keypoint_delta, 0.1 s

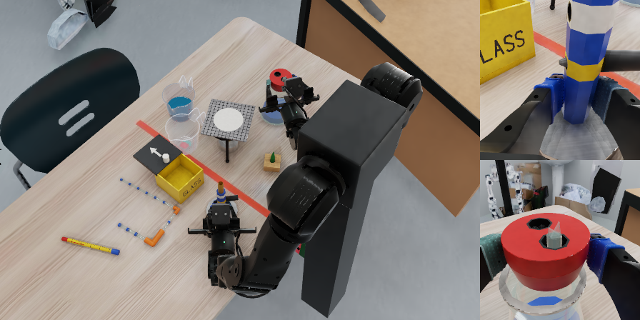R 119 1068 986, -26 1 96, 96 -1 26, 62. L -39 1171 656, -2 20 98, 100 0 2, 22. Camera 1206, 1 83 56, 100 -1 0

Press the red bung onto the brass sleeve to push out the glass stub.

R496505499541502513464503490 L504505496481511496525511498
